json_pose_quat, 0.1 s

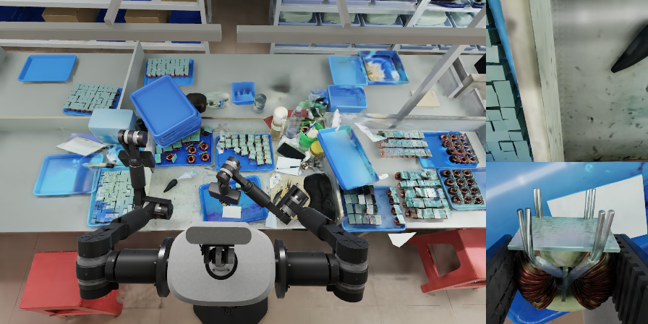R 344 21 111, 1 0 -100, -32 -95 -1, 41. L 483 427 167, -3 -1 -100, -3 -100 1, 80. Camera -107 -45 1378, 47 -1 -88, 1 -100 2
{"right": {"position": [0.344, 0.021, 0.111], "rotation": [0.002, -0.987, 0.162, -0.005], "gripper": 0.041}, "left": {"position": [0.483, 0.427, 0.167], "rotation": [0.003, 1.000, -0.015, -0.015], "gripper": 0.080}}

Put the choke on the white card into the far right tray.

{"right": {"position": [0.407, 0.020, 0.117], "rotation": [0.000, -0.988, 0.154, -0.018], "gripper": 0.035}}
